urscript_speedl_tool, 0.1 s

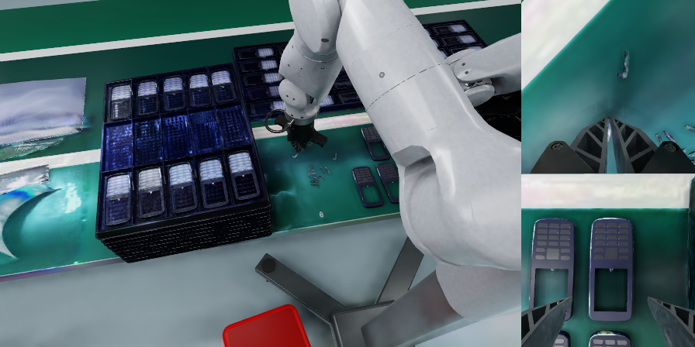R 388 704 594, -4 97 25, 99 0 17, 65. L 96 750 572, 3 100 4, 82 0 -57, 3. Camera 762, -1 83 56, 100 1 0

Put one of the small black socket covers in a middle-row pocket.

speedl(in_tool([0.000, 0.000, 0.000, 0.00, 0.00, 0.00]), a=5) # right
rq_move(50) # right
speedl(in_tool([-0.020, -0.001, -0.052, 0.00, 0.00, 0.00]), a=5) # left
rq_move(255) # left
